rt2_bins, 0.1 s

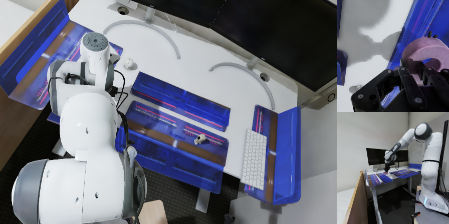R 567 -41 97, 22 -3 -98, 9 100 -1, 23. Camera -10 -4 994, 42 -31 -85, -14 -95 28

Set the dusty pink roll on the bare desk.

0 119 111 126 128 128 122 254
